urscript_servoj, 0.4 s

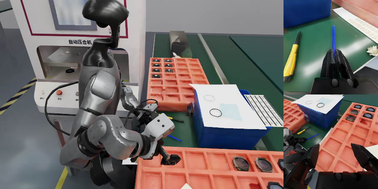R joints 21 -37 -71 -47 27 74 72, 168 -284 182, 76 31 -58, 34 -94 -5, 80. L joints -12 33 -55 -29 -29 33 27, 205 -35 8, 64 -57 -51, -67 -74 0, 6. Camera 33 -637 606, 14 82 -55, 99 -16 0
servoj([0.3630, -0.6518, -1.2355, -0.8210, 0.4656, 1.2886, 1.2585]) # right
rq_move(0) # right
servoj([-0.2010, 0.5791, -0.9560, -0.5097, -0.5127, 0.5826, 0.4740]) # left
rq_move(236) # left

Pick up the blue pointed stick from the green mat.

servoj([-0.0543, 0.8191, -0.9666, -0.6191, -0.4628, 0.4101, 0.3925]) # left
rq_move(248) # left
